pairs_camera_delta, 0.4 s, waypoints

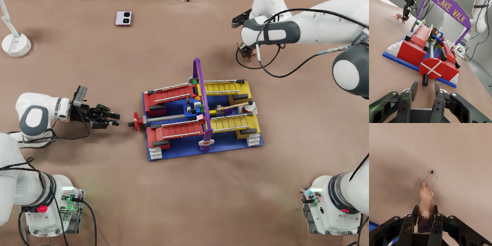R 291 -321 1168, 0 34 94, 82 -53 19, 33. L -278 -10 1039, 94 20 29, 11 61 -78, 38. Camera 1027, -1 -35 -94

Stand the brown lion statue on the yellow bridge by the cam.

R: position x=-8 y=-7 z=-73 rotation rx=-0.4 ry=-2.7 rz=-5.2 grip=-33 | L: position x=+0 y=+0 z=+0 grip=-1
